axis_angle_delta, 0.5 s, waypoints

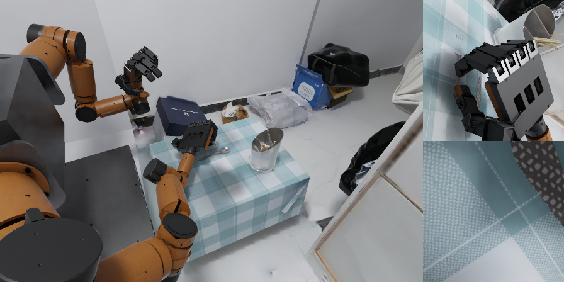R 511 52 15, 33 9 -94, -91 -24 -34, 25, tips -98 -83 140, -88 -104 144, -63 -119 143, -37 -90 43, -19 -109 35. L 340 167 305, 29 -82 -50, 59 -26 77, 84, tips -96 67 155, -127 154 153, -103 174 151, -37 90 43, -19 109 35. Camera 223 -673 794, 30 65 -70, 91 -42 0

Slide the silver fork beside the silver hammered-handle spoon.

right position: 0.8 -1.1 0.0; rotation: -0.69 -0.52 -0.50 0.1; gripper: 2.4; thumb: 0.0 0.0 0.0; index: 0.0 0.0 0.1; middle: 0.0 0.0 0.0; ring: 0.0 0.0 0.0; little: 0.0 0.0 0.0
left position: 0.0 0.0 0.0; rotation: -0.18 -0.98 0.00 0.1; gripper: 8.4; thumb: 0.1 0.1 -0.1; index: 0.0 0.0 0.0; middle: -0.1 0.1 0.0; ring: 0.0 0.0 0.0; little: 0.0 0.0 0.0
